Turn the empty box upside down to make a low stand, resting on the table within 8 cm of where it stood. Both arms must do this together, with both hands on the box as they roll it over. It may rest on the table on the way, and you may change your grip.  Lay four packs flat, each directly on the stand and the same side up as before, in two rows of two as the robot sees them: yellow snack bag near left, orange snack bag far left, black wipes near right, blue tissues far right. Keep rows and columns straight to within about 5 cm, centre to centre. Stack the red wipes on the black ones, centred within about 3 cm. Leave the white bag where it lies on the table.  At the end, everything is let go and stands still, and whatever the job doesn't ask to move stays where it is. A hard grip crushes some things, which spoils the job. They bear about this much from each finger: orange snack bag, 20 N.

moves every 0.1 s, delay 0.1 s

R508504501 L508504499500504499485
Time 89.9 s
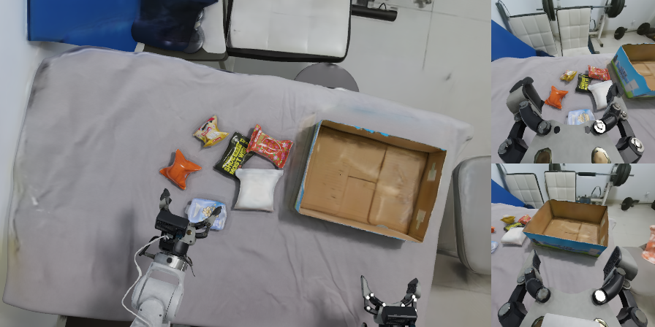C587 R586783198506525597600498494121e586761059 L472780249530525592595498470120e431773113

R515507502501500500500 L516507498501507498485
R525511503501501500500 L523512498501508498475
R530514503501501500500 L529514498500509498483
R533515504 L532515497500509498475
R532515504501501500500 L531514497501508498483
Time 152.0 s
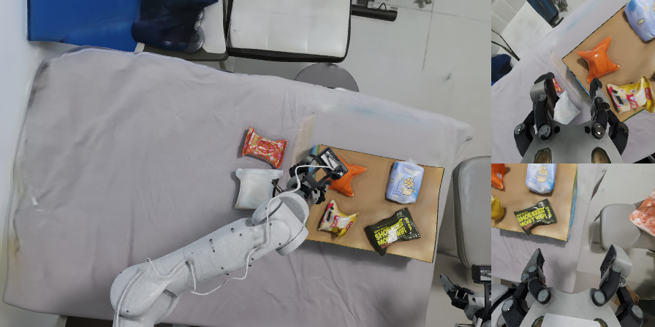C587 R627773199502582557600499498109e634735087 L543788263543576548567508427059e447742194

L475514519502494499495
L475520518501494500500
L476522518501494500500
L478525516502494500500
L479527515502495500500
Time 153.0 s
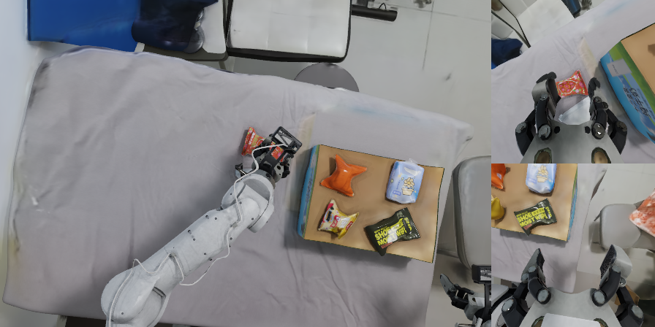C587 R627773199502582557600499498109e634735087 L524807279535571561580511441055e442749189

L489521505500497500500
L494512503
L496509503
L496509504
L495510503
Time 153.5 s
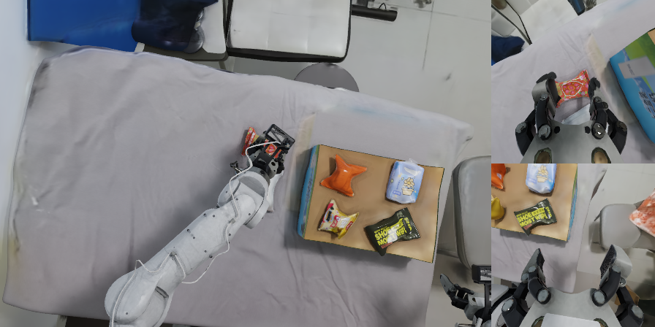C587 R627773199502582557600499498109e634735087 L521813281534571562581511443055e443751187

L496508502
L497507502
L497507502
L497507501
L497507501
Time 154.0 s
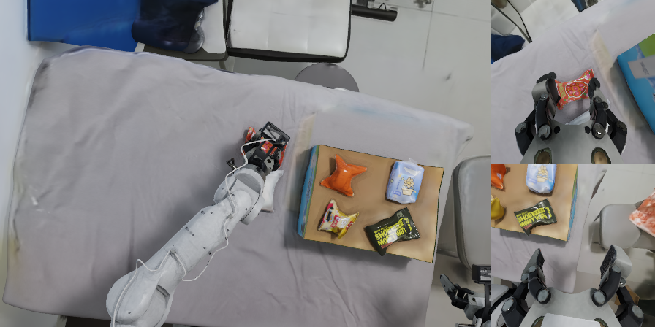C587 R627773199502582557600499498109e634735087 L519817283533571562581511443055e443751187

L499505500
L500503499
L501501499
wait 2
L501509500500499499500
L502517501499498499500
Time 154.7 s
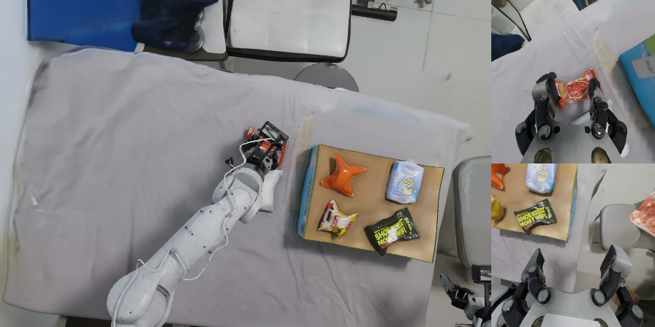C587 R627773199502582557600499498109e634735087 L518818283534571562581511443055e444751187

L501520499
L500517499
L499513499
L500509499
L493506501500496501500
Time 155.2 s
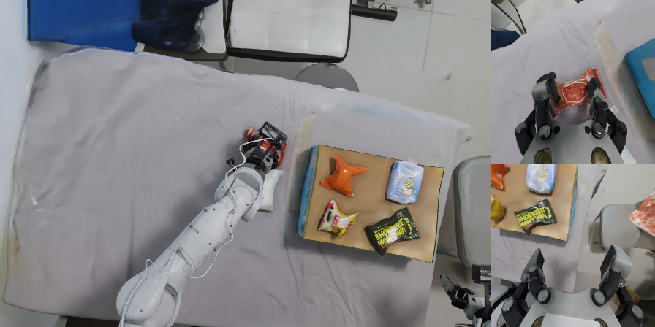C587 R627773199502582557600499498109e634735087 L519825284533571562583510444055e448753186

L487504502500492501500
L476504503499486501500
L468504503499481501500
L466505501499480500500
L467505499499481500500
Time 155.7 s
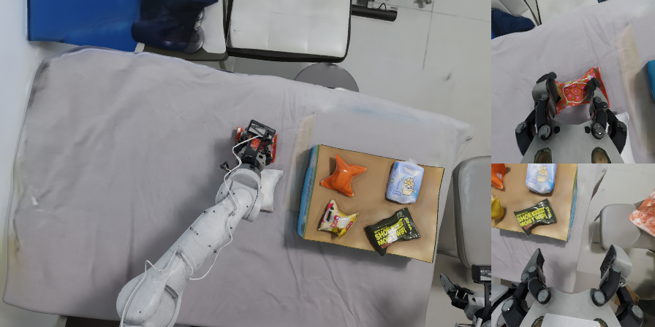C587 R627773199502582557600499498109e634735087 L508825286516570569594510468055e447755185

L466505496498480500500
L466505494498480500500
L467505491499481500500
L467505490499481501500
L468505488499480501500e503511489
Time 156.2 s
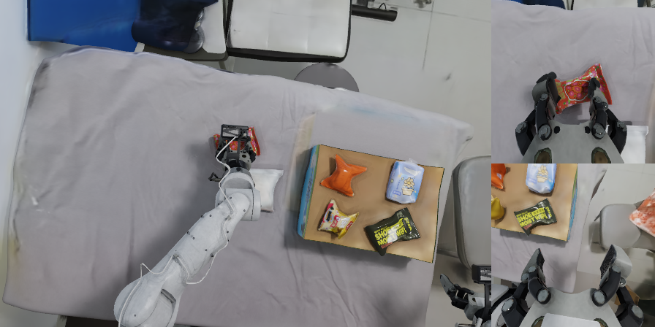C587 R627773199502582557600499498109e634735087 L490825285491571570599510503055e446758181

L471504486499480500500e505512487
L475505482498484498500
L475504482499489499500
L477504485499494500500
L482505487
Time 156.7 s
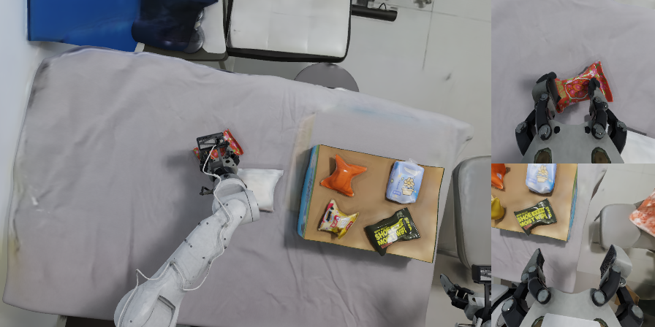C587 R627773199502582557600499498109e634735087 L478825279475571566596510526054e445762177

L489495492
L495487495e496505493
L501483499500507499506
L505484499499515498506
L501489498499518499511
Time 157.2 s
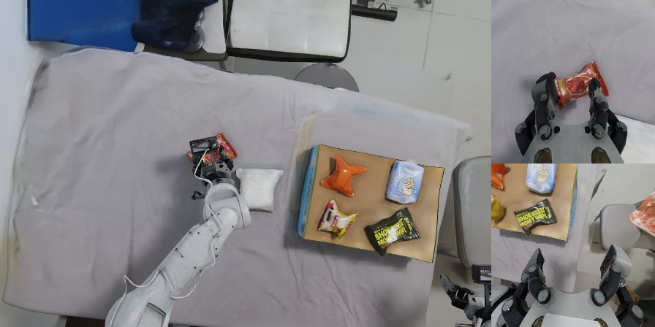C587 R627773199502582557600499498109e634735087 L475821276479572566597509520058e439764173

L502493498499518500508e481503488
L501498498499517500511e485503488
L501500498498516498507
L500499499498517499510
L500498499499517499507
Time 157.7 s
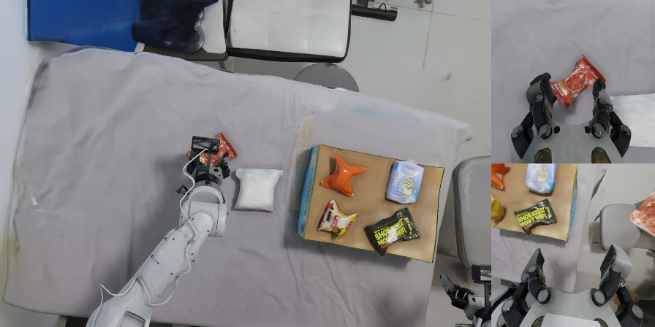C587 R627773199502582557600499498109e634735087 L477819275503575567599508487073e428763169

L501499499499517499511
L500500499499517500508
L500499500499517500511
L499499500499517499507
L500499501499517499511
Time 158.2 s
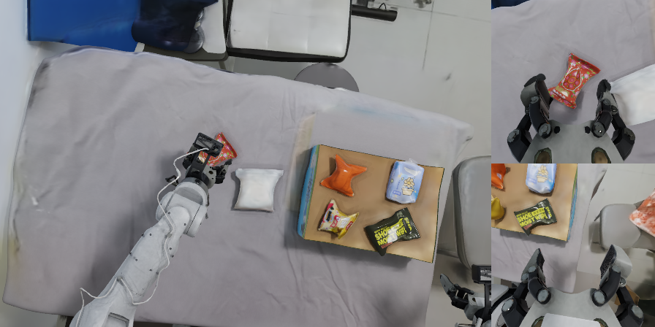C587 R627773199502582557600499498109e634735087 L480819274526576560589505455089e420759169

L499499501499517500508
L500499501499517500511
L500499500499516500507
L500500500499516499510
L500500500499517499507
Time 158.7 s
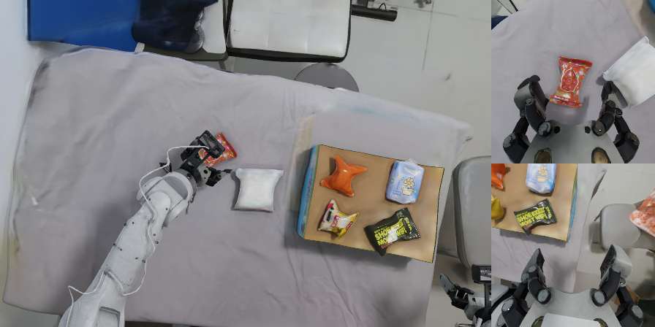C587 R627773199502582557600499498109e634735087 L481819272545576546570502428105e417755173

L499500501499517500511
L499499501499517500508
L499499502499509500505
L499499503
hold
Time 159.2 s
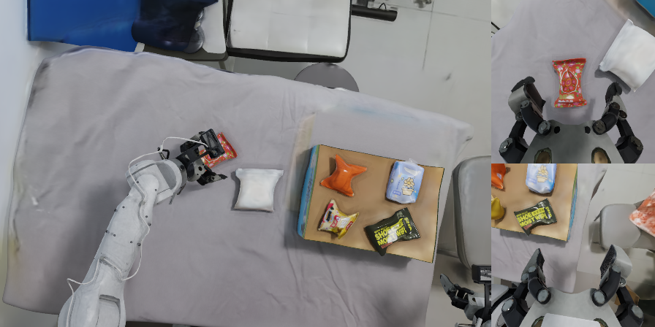C587 R627773199502582557600499498109e634735087 L482819272556576532550499414117e419750179

hold
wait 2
L502499506501497501500
L503497513501493501500
L503509509500495500500
L501522504
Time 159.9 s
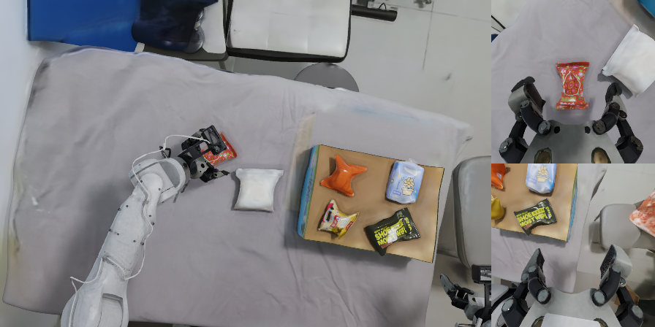C587 R627773199502582557600499498109e634735087 L483819275554577535555500416117e421751180

L498531499
L499530499
L499524500
L499518500
L499509500500500500460
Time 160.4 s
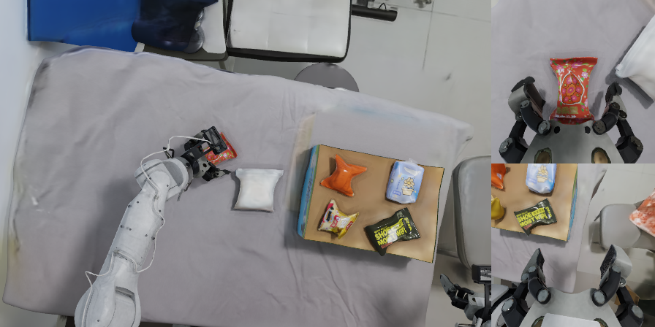C587 R627773199502582557600499498109e634735087 L482832275553577536556500417117e427753181

L500503500500500500460
L500500501501500500460
L500500501501500500460
L500500500500500501460
L500500500500500501460
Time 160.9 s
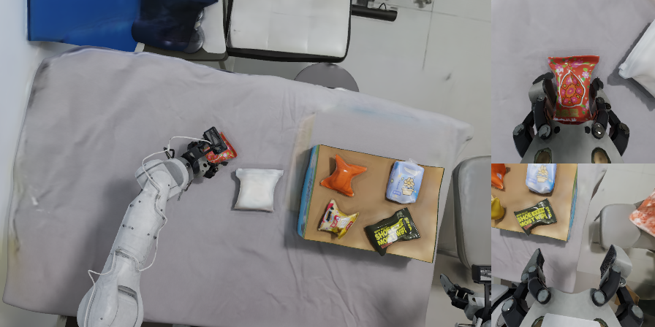C587 R627773199502582557600499498109e634735087 L483833275554576536555500417065e428753182

L500500500500500500460
L500500500500500500460
L499488500
L499476500
L500458502
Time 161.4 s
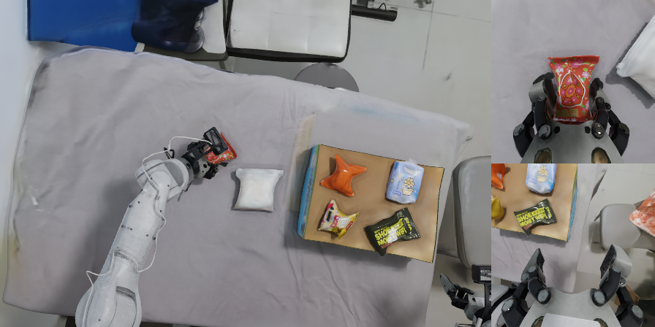C587 R627773199502582557600499498109e634735087 L482830275553577535555500417065e427752181

L501447501
L502464502
L502487502
hold
hold
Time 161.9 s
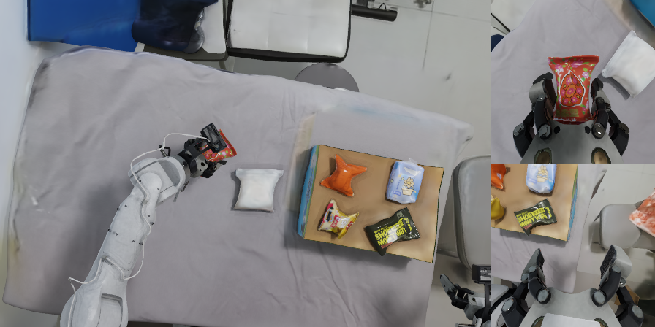C587 R627773199502582557600499498109e634735087 L482816275553577536555500417065e420750180

L509490496500501500490
L518481492
L529470488501502499490
L535465485501503499490
L537463484501503499490
L535464485501503499490
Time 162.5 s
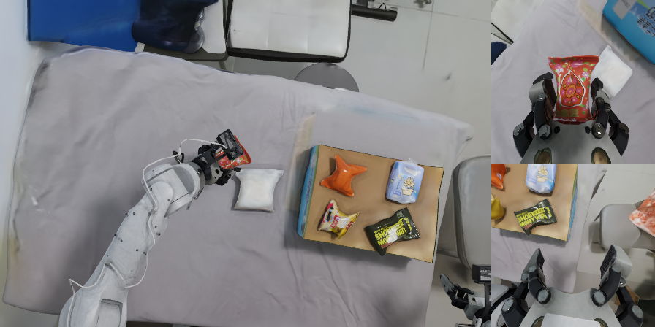C587 R627773199502582557600499498109e634735087 L494805269554577534554500416065e420750179

L533468487501503499490
L529474489
L529479489501503500490
L530481488500503500490
L531484487500503499490
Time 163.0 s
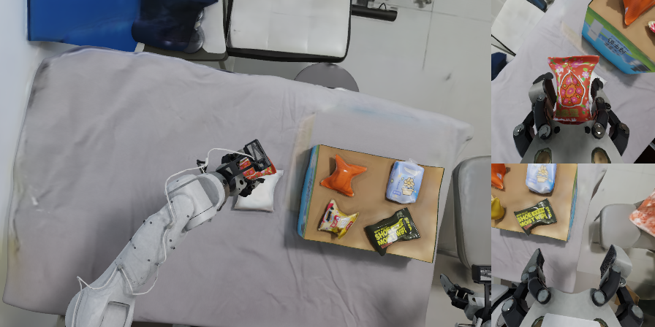C587 R627773199502582557600499498109e634735087 L509792263555577532550500414064e424751181

L532486487501503499490
L532490486e519506502
L533492485501502500490e520506502
L534495485500503499490
L532498485500503500490
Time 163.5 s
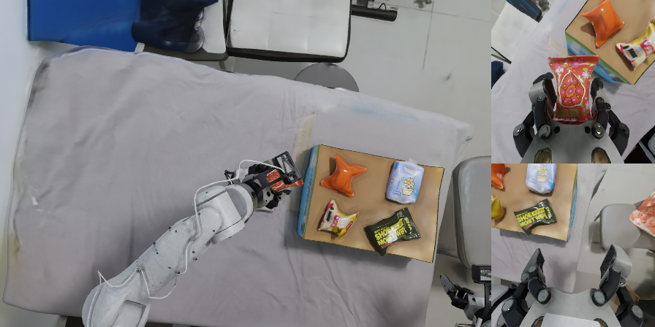C587 R627773199502582557600499498109e634735087 L525787255557577530547500412064e432752183

L532498486
L532499486500502500490
L533498485500503499490
L532499486500503500490
L532499486
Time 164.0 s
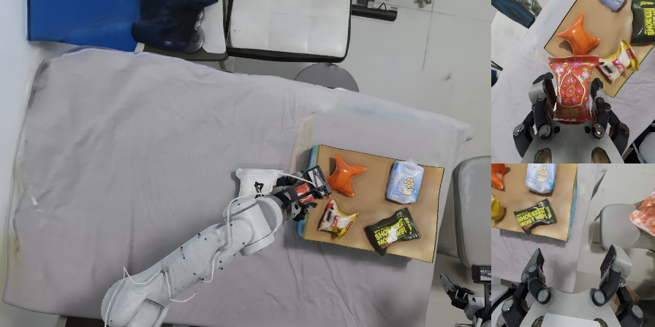C587 R627773199502582557600499498109e634735087 L543787247558577528543500410064e443754185

L532499486500502500490
L532499486
L532499486500502500490
L532499486501503500490
L532500486
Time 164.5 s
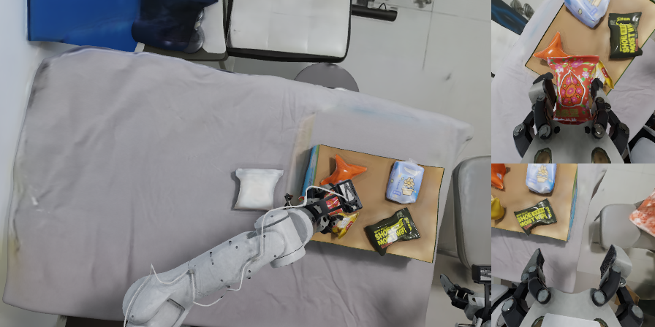C587 R627773199502582557600499498109e634735087 L557787240559577526540500409064e453754185

L532500486500502500490
L532500485500503500490
L531500487
L532501486500502500490
L532502486
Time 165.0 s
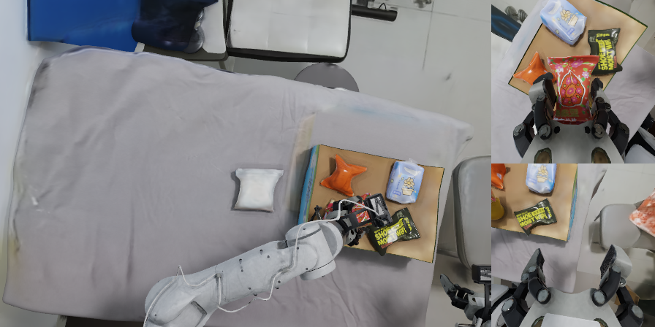C587 R627773199502582557600499498109e634735087 L573787233560577524537500407064e465752185

L532502487500502500490
L532502486500503500490
L532502486
L531502486
L531502486
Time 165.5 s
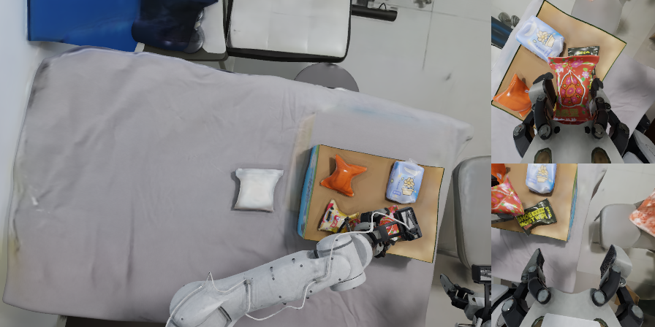C587 R627773199502582557600499498109e634735087 L590789225561577521534499406064e478749182

L526502489
L520502492
L509511497
L503520500e500498501
L499520501e498498503
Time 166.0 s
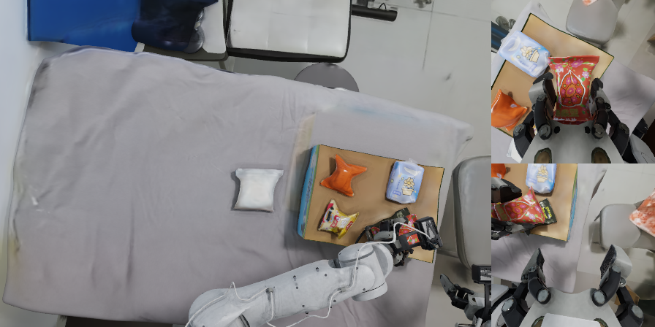C587 R627773199502582557600499498109e634735087 L600792220561576521534499406064e487746179

L497514503
L499504502501500500526
L500501501500501500526
L500498501500501500522
L500497501500500500506
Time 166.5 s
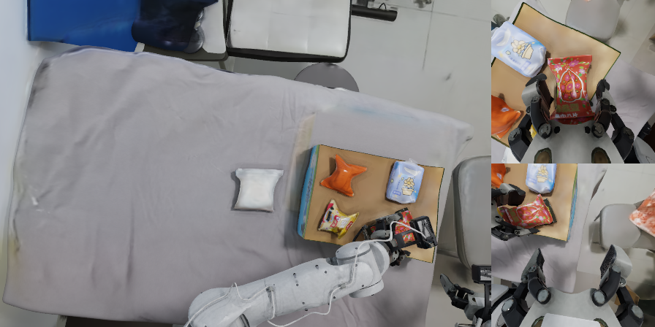C587 R627773199502582557600499498109e634735087 L599796221561577521533500406086e486745180

L500485500
L500475501e496488512
L502464502e496484514
L500461504
L501474501
